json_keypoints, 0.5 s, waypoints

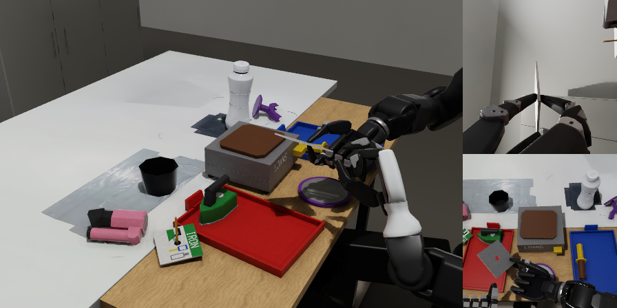R 359 113 147, 45 81 38, 4 40 -91, 1, tips 20 80 202, 16 106 199, 3 68 134, -20 76 137, -43 84 138. L 282 146 162, 96 -27 9, -19 -38 90, 19, tips 7 93 183, 10 134 180, 20 97 133, 42 104 129, 65 111 125. Camera 57 906 578, 45 -76 -48, -86 -51 1
{"right": {"points": [305.4, 15.3, 102.0, 358.5, 108.5, 156.6, 359.3, 116.9, 137.7], "thumb": [20.3, 79.6, 202.4], "index": [16.2, 105.7, 198.9], "middle": [3.4, 68.4, 134.4], "ring": [-20.2, 76.2, 136.7], "little": [-43.0, 84.5, 138.0]}, "left": {"points": [166.4, 177.7, 151.5, 277.9, 138.2, 179.7, 285.3, 153.2, 144.2], "thumb": [6.7, 93.0, 183.1], "index": [9.5, 134.0, 180.3], "middle": [19.6, 96.7, 132.6], "ring": [41.8, 103.6, 128.8], "little": [64.6, 110.9, 125.4]}}

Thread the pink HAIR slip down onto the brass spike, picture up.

{"right": {"points": [303.3, 17.1, 101.7, 356.4, 110.2, 156.6, 357.0, 118.4, 138.3], "thumb": [20.4, 78.9, 202.5], "index": [16.2, 106.2, 199.1]}, "left": {"points": [166.4, 177.8, 151.6, 277.5, 137.3, 181.8, 285.7, 154.1, 142.0], "thumb": [6.8, 93.7, 182.8], "index": [9.5, 133.9, 180.3]}}
